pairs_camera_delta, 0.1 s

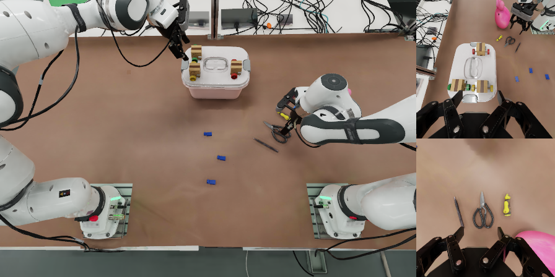R 376 -54 888, 1 33 95, 70 -68 23, 83. L -88 -364 792, 43 30 85, -2 95 -32, 84. Camera 932, -1 -32 -95

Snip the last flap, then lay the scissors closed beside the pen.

R: grip=+1 | L: position x=-1 y=+1 z=+3 rotation rx=+0.0 ry=-0.2 rz=+0.0 grip=+1
